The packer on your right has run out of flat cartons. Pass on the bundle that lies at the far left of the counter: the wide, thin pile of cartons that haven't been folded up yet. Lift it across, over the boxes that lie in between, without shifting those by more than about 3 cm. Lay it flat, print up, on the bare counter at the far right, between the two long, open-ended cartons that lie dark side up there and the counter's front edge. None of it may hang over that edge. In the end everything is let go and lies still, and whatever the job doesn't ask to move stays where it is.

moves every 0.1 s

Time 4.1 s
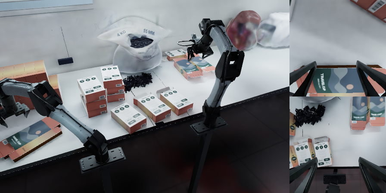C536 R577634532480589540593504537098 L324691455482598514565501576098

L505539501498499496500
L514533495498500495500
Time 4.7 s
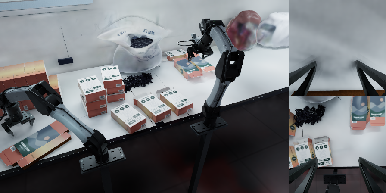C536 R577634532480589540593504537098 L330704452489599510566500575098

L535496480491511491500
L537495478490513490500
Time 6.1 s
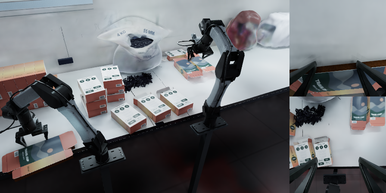C536 R577634532480589540593504537098 L362701428506600495591497541098

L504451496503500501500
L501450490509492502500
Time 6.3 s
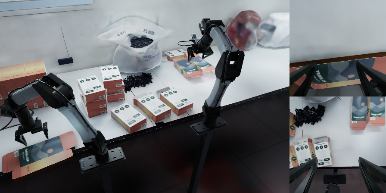C536 R577634532480589540593504537098 L363695426509599495590494543098

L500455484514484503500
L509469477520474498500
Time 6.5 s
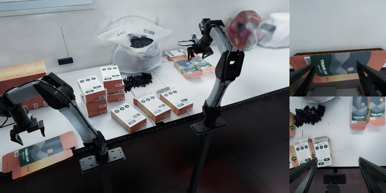C536 R577634532480589540593504537098 L362690422509600501586492551098

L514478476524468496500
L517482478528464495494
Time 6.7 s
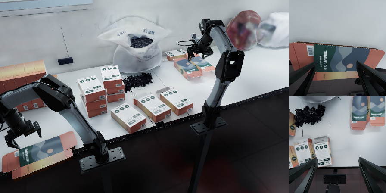C536 R577634532480589540593504537098 L362688415509599513575485565097

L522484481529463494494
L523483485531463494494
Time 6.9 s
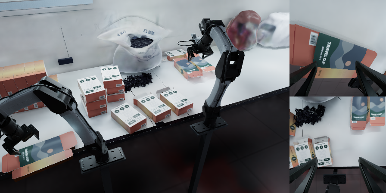C536 R577634532480589540593504537098 L365687409507596527559474577093

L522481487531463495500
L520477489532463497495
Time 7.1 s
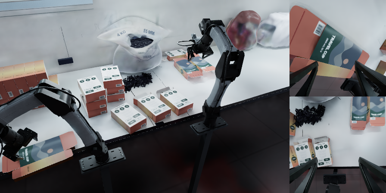C536 R577634532480589540593504537098 L367685404503591541541462583090

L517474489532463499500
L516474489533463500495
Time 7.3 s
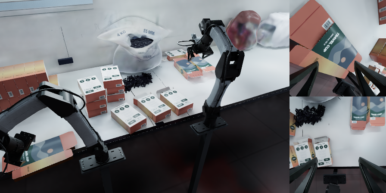C536 R577634532480589540593504537098 L370683399494585553522450584087

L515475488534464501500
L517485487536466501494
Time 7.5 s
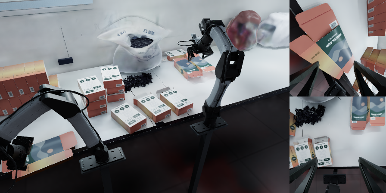C536 R577634532480589540593504537098 L372681394483576563504437578084

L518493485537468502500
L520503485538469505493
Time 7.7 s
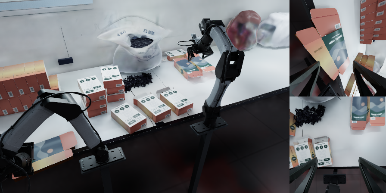C536 R577634532480589540593504537098 L376682389471565570490425566080

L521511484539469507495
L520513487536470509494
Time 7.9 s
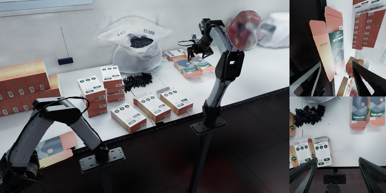C536 R577634532480589540593504537098 L380686385458551575478414546076

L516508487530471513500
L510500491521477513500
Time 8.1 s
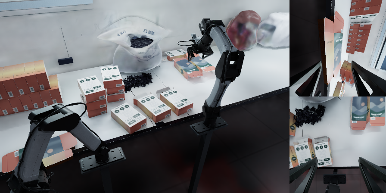C536 R577634532480589540593504537098 L384688382445539574474408529074

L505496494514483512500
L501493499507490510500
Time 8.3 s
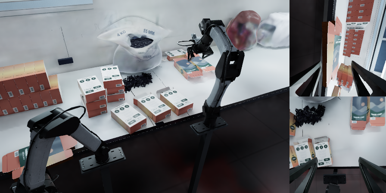C536 R577634532480589540593504537098 L384689380438532571476405522074

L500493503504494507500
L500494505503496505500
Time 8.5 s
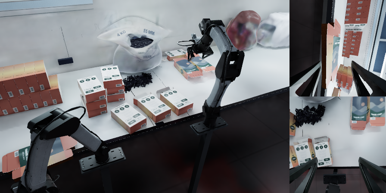C536 R577634532480589540593504537098 L384688380436530570478405520074

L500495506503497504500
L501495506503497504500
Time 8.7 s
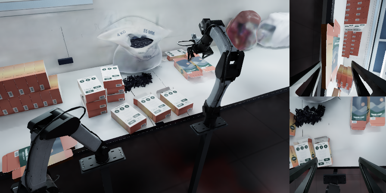C536 R577634532480589540593504537098 L384688380435529570478404520074

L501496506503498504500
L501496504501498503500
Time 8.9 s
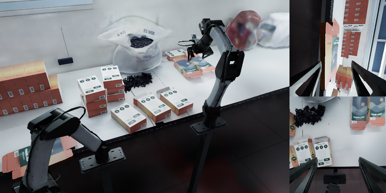C536 R577634532480589540593504537098 L384688381434527570479404518074

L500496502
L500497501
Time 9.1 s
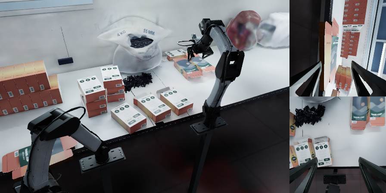C536 R577634532480589540593504537098 L384688382433526570480404517074

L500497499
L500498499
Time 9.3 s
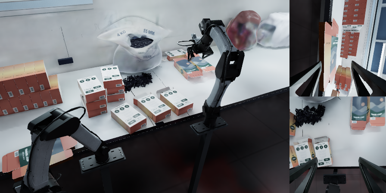C536 R577634532480589540593504537098 L384688382433526570480403516073

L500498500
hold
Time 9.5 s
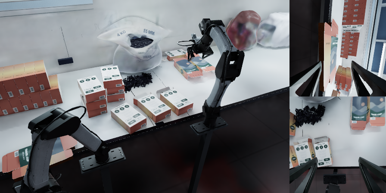C536 R577634532480589540593504537098 L384687381433526569481403517073

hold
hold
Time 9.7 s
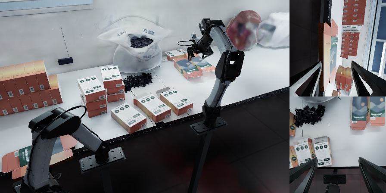C536 R577634532480589540593504537098 L384687381433526569481403518073

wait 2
L503505502502500500500
L505510503503498501500
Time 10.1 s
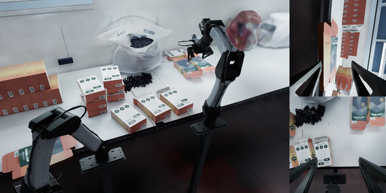C536 R577634532480589540593504537098 L385687382432526569481403518073

L512522507505496504492
L516533510507493506492
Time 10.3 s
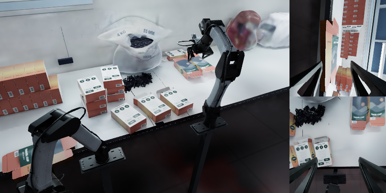C536 R577634532480589540593504537098 L387691383430523568482403514068

L513536516507493507491
L507531520505495509494
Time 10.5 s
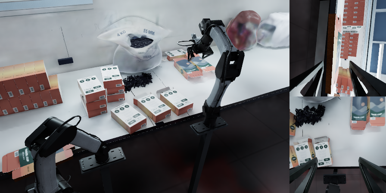C536 R577634532480589540593504537098 L389697386427518566484402510062

L495520523504498507493
L486514524503501505500
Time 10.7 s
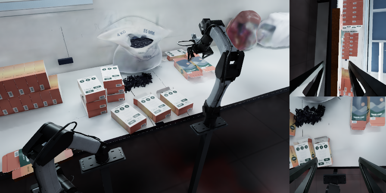C536 R577634532480589540593504537098 L389701389426516565490401513058

L482505524505503502495
L483499521510503498500
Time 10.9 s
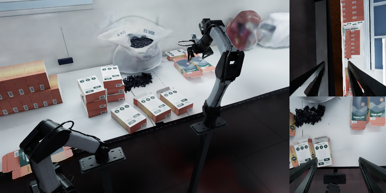C536 R577634532480589540593504537098 L386703393427515567495401516056

L486495515511501495493
L488495512511500494494
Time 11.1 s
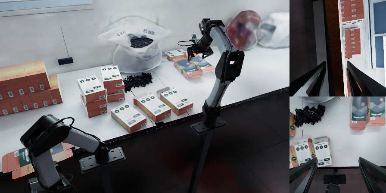C536 R577634532480589540593504537098 L383703395428514568498402519051

L493493510513499491470
L496493510516499489472
